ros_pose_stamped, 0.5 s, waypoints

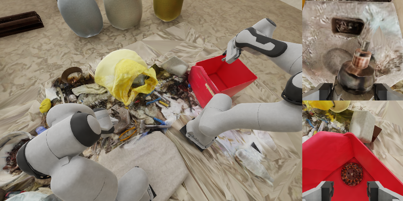R 247 -714 405, 29 18 -94, 53 -85 0, 43. L 477 180 120, 16 -51 -85, 86 49 -12, 50. Camera 35 117 1051, 35 -27 -90, -61 -79 0
right_pose: {position: {x: 0.2475, y: -0.7142, z: 0.4046}, orientation: {x: -0.946, y: -0.274, z: -0.169, w: 0.048}}
right_gripper: {position: 0.0430}
left_pose: {position: {x: 0.4766, y: 0.1798, z: 0.1201}, orientation: {x: 0.470, y: 0.838, z: -0.188, w: 0.204}}
left_gripper: {position: 0.0497}

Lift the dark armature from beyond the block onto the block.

right_pose: {position: {x: 0.2475, y: -0.7141, z: 0.4045}, orientation: {x: -0.945, y: -0.275, z: -0.169, w: 0.049}}
right_gripper: {position: 0.0427}
left_pose: {position: {x: 0.4609, y: 0.1758, z: 0.1182}, orientation: {x: 0.446, y: 0.844, z: -0.191, w: 0.230}}
left_gripper: {position: 0.0078}
